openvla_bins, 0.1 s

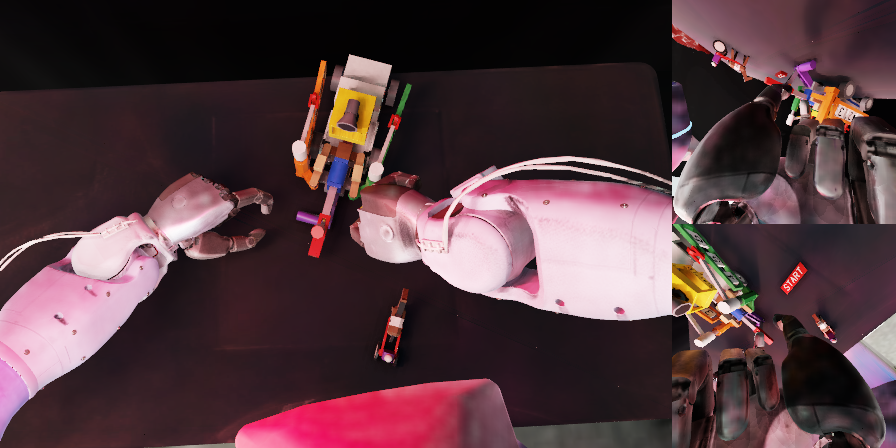R 76 -7 775, 11 -24 97, 97 26 -5, 27, tips -52 -70 199, -47 -106 199, -28 -75 101, -8 -76 93, 11 -84 84. L -110 -5 878, 67 11 73, 25 -96 -9, 23, tips -47 79 194, -45 110 193, -28 79 97, -7 80 91, 12 87 82. Camera 946, 0 -20 -98

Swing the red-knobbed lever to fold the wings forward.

131 129 126 128 128 128 81 128 128 128 128 128 128 128 128 128 128 128 128 128 128 128 128 128 128 128 128 128 67 128 128 128 128 128 128 128 128 128 128 128 128 128 128 128
